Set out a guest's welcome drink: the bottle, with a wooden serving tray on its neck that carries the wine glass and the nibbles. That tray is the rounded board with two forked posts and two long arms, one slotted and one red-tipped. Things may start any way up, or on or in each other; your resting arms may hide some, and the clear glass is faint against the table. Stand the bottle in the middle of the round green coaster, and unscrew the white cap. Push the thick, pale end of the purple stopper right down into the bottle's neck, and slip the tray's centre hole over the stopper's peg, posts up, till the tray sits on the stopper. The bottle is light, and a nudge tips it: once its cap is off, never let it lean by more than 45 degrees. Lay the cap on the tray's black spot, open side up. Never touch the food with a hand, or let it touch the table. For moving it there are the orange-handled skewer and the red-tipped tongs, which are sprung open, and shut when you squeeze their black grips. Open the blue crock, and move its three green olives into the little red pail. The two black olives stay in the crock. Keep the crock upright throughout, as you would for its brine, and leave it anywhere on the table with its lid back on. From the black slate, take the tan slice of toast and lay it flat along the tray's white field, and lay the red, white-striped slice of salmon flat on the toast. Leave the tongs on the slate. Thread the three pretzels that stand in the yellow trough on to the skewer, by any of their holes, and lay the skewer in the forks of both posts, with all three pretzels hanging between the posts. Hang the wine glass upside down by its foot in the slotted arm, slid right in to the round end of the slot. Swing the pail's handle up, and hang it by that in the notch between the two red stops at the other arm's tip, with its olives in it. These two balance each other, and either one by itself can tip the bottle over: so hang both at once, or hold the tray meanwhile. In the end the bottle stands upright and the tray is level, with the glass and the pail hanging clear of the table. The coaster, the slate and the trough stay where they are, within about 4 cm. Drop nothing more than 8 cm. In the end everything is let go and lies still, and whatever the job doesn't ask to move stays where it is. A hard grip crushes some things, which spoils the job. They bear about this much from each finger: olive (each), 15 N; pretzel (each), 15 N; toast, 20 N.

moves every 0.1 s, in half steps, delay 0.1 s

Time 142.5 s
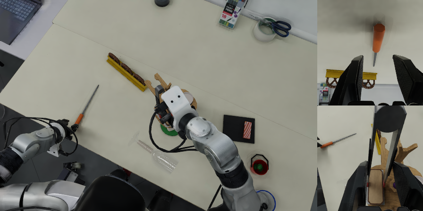C572 R503669305451558565579498561029e546655243 L424727306521582553407500537034e396666247

hold
R501498497500500500514
hold
R499498498500498500496
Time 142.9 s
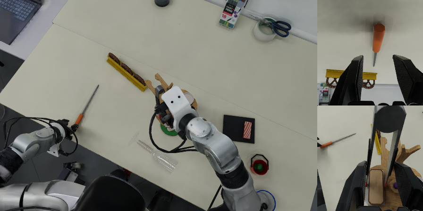C572 R503669305451558566580498561037e546655243 L424727306521582553407500537034e396666247

R499498498500498500489
R500500500500500500493
hold
hold
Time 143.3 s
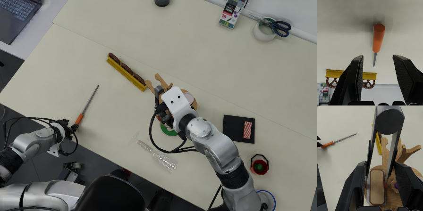C572 R503668304451558565579499561033e546655243 L424727306521582553407500537034e396666247

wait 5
R500482500
R500464500
R505444504
R505436506500500504500
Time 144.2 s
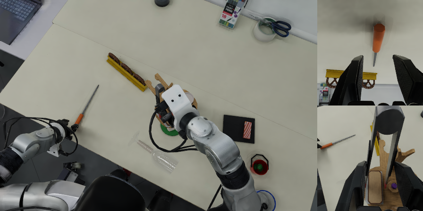C572 R503664305451557566579497561033e546652243 L424727306521582553407500537034e396666247

R535452525502510513500
R558474540501516520500
R565486543502518521500
R573492542505522518495
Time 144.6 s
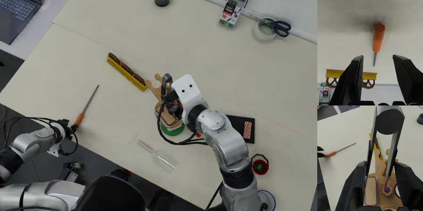C572 R508656308449553568582504558033e544648243 L424727306521582553407500537034e396666247

R579502536505524515495
R584506533505526515500
R582512525504526512500
R582518519505528509500
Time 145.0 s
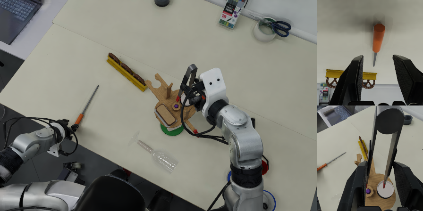C572 R521657314455546576588512545030e546651242 L424727306521582553407500537034e396666247

R583524514504528507500
R556514509504520503500
R551512503505518502500
R558522500506522499500
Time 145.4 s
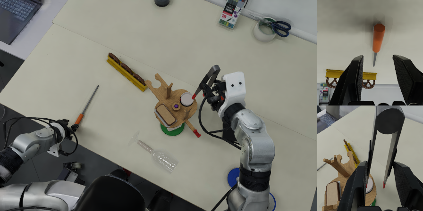C572 R533661316464544582593516532030e549655239 L424727306521582553407500537035e396666247

R572530497506526499500
R540514500506514499500
R538514496506514499500
R547526492505516497500
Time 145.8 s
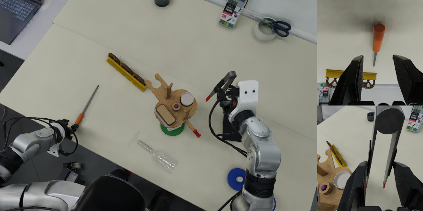C572 R544667315476544587597515519030e551658235 L424727306521582553407500537035e396666247

R562536489505522497500
R538518494506514499500
R537518493507514496500
R543526487506514495500
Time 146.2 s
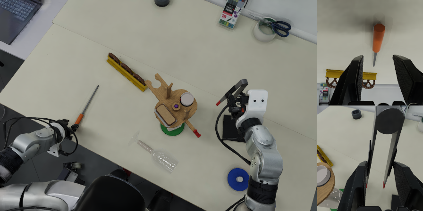C572 R554675313488544589599513507030e554663231 L424727306521582553407500537035e396666247

R554540484505518493500
R536520491506512495500
R535520489507512492500
R544530485506514490500
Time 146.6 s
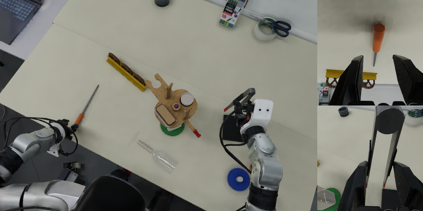C572 R561682311496544590599512498030e555667226 L424727306521582553407500537035e396666247

R554544479505516488500e503534471
R538522490507510492500e501526484
R538520490508510489500
R538530487508510489500
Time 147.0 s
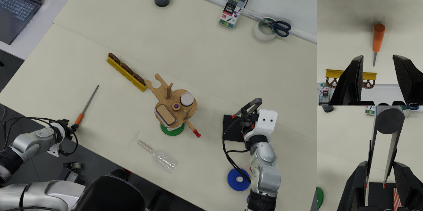C572 R569691307506544590599507489030e555672222 L424727306521582553407500537035e396666247

R544546480505512488500
R532524488506508490500
R528518493506506490500
R525522492504504491500
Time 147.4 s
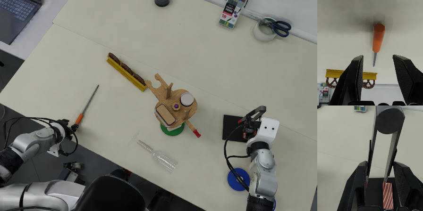C572 R575699304514542590599503483030e555675219 L424727306521582553407500537035e396666247

R522526491504504494500
R517522494502502495500
R513518495
R511516495502500495500
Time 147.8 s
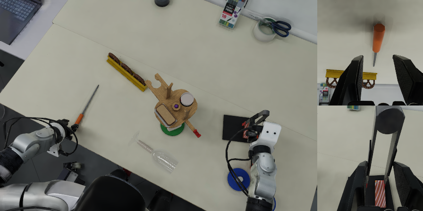C572 R579703302518540590598501480030e555678218 L424727306521582553407500537035e396666247

R509514495
R507512496502500495500
R505512497
R507514496500502496500
